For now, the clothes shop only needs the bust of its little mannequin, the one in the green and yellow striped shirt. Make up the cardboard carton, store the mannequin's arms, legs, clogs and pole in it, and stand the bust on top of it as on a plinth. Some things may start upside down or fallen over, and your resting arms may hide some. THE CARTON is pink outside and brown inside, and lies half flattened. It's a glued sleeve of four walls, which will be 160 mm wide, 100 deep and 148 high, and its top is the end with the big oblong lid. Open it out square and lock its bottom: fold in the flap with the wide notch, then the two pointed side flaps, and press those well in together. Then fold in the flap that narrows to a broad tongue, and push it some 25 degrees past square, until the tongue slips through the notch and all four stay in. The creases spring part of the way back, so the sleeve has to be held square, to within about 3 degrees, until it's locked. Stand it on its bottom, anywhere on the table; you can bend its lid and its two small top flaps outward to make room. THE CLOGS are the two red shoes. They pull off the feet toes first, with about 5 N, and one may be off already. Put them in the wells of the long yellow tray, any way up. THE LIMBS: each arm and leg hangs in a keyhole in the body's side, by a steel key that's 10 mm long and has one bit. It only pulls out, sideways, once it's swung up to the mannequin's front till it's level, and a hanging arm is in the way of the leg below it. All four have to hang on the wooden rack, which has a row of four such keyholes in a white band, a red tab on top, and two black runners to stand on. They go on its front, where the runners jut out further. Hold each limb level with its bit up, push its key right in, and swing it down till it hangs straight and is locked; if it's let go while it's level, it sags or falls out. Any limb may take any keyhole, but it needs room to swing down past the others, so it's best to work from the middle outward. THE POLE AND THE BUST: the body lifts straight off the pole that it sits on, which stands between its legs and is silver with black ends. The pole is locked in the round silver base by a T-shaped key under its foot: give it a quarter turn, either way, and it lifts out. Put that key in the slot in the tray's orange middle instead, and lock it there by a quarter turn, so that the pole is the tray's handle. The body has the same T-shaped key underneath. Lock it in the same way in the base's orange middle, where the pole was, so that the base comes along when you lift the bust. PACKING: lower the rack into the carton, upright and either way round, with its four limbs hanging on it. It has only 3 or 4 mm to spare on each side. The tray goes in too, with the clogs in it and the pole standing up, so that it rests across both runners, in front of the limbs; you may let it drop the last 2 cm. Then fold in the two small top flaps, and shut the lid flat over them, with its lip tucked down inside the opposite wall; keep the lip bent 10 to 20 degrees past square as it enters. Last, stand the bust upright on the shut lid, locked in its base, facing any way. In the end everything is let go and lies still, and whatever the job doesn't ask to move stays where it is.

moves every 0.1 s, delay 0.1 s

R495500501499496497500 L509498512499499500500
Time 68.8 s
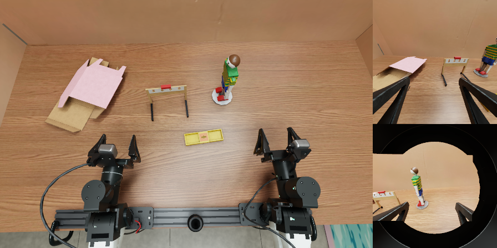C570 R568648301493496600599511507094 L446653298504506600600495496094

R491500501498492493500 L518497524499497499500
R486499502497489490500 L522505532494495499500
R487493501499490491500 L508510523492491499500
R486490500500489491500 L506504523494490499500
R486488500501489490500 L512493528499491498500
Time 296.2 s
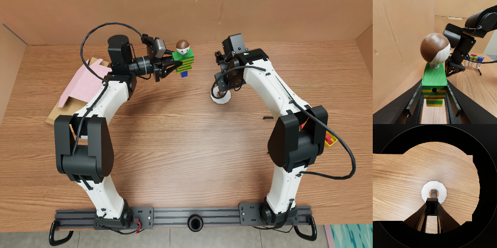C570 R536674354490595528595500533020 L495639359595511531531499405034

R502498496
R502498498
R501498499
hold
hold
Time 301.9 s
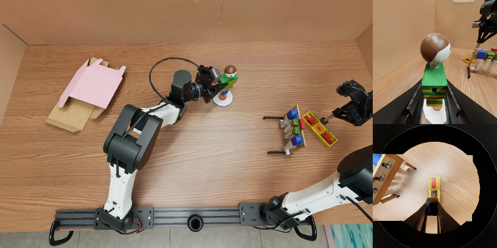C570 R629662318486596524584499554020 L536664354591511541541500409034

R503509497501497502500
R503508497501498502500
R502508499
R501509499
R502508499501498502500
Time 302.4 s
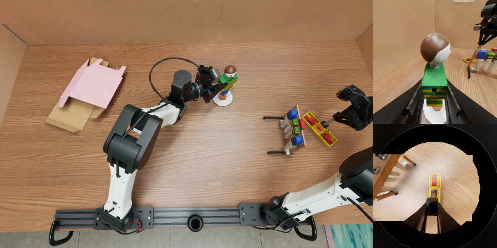C570 R631665315485596523583500556020 L536664354591511541541500409034

R502507500
R501505502
R499505503
R499505504
R499504504
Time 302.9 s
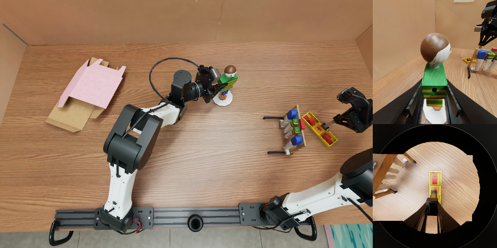C570 R631666314484596523583500556020 L536664354591511541541500409034

R499504504
R499504505
R499504504
R499504502
R499504502
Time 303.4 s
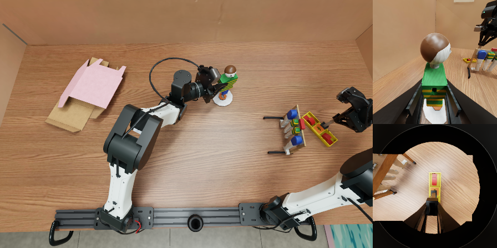C570 R631666315484596525582500557020 L536664354591511541541500409034

R500504501
R500504500
R500504500
R500504500
R500504500
R500503500
hold
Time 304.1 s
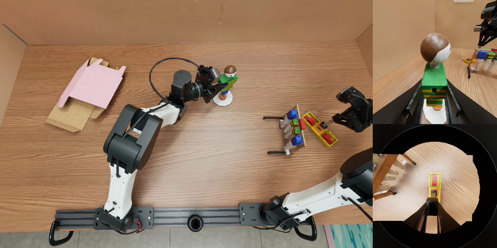C570 R631666315483595524582500557020 L536664354591511541541500409034

hold
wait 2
R501503500 L500504498
R501505501 L501506497
R501508500 L502509496
R501509499 L502510496499499500490
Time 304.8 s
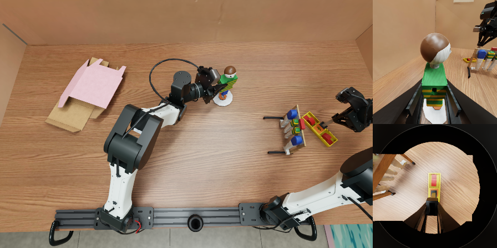C570 R632668315483595525582500557020 L536665354591511541541500409034

R500506499 L502506497
R501505499 L502506498
R502506499 L502506499
R501505499 L501505500
R501504498 L501504500
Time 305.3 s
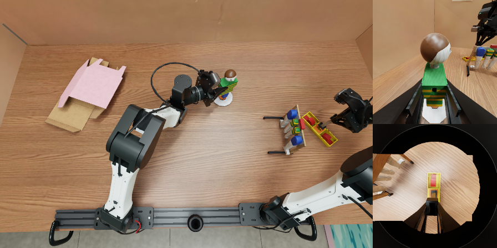C570 R632670315483595524582500557020 L536668352591511540541500409034

R501502498
R501501499
hold
hold
hold
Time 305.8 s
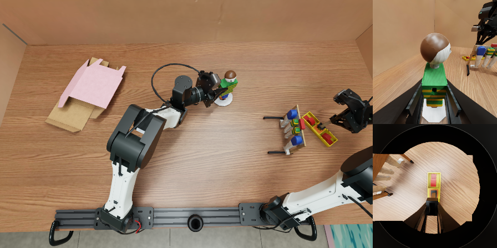C570 R632670315483595524582500557020 L537668352591511541541500409034

hold
hold
hold
hold
hold
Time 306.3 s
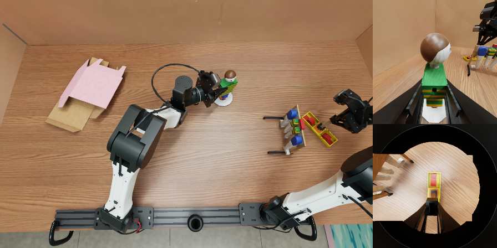C570 R632670315483595524582501557020 L537668352590511542542499409034

R500502499 L500501500
R500503499 L500503500
R500504499 L501505500
R501504499 L501508500
R501505499 L501509500
R500505499 L501508500
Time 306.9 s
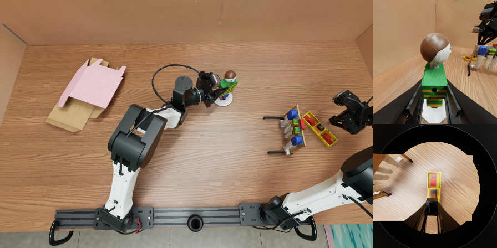C570 R632672315483595524582500557020 L537670352590511542542500409034

R500503499 L500505500
L500504500
L500503500
L501503500
L501503500
R500500500500500500490 L500503500
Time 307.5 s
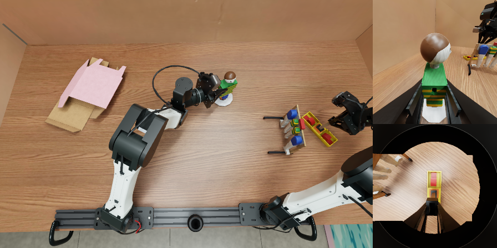C570 R632673315483595524582501557020 L537671352590511542542500409034

R500500500500500500504
hold
hold
R500500500500500500490
R500501500
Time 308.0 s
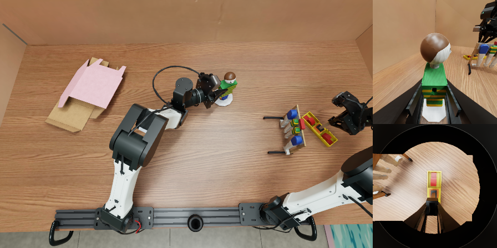C570 R632673315483595524582501557020 L537671352590511542542499409034

R500502500500500500504 L500501500
R500502500 L500502500
R500503500 L500503500
R500503501500500500490 L500503500
R500503500500500500504 L500503500
